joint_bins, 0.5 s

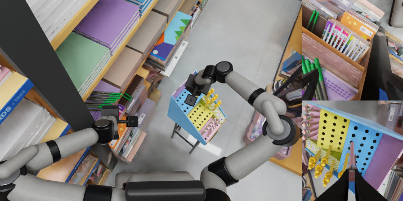R joints 40 145 63 -109 25 -32 -66, 450 -181 278, 0 1 -100, 45 89 1, 8. L joints -94 75 -101 -141 16 52 -34, 304 186 297, 29 2 -96, -96 0 -29, 89. Camera -43 41 1259, 42 -2 -91, -2 -100 1

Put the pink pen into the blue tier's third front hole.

132 131 128 128 124 130 134 0 128 128 128 128 128 128 128 253
